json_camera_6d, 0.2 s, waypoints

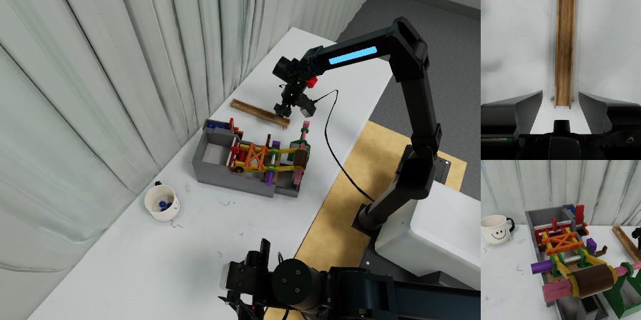R 149 -181 1037, -21 41 89, 44 -77 46, 49. L -27 244 549, -83 16 54, -17 84 -52, 44. Camera 874, -1 -52 -86
{"right": {"position": [0.149, -0.181, 1.037], "rotation": [-0.873, -0.487, 0.013, 0.437, -0.773, 0.460], "gripper": 0.049}, "left": {"position": [-0.027, 0.244, 0.549], "rotation": [0.533, 0.519, 0.668, -0.170, 0.839, -0.517], "gripper": 0.044}}

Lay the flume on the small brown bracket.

{"right": {"position": [0.152, -0.179, 1.043], "rotation": [-0.861, -0.507, 0.050, 0.470, -0.753, 0.460], "gripper": 0.049}, "left": {"position": [-0.027, 0.243, 0.546], "rotation": [0.525, 0.518, 0.675, -0.164, 0.840, -0.517], "gripper": 0.045}}
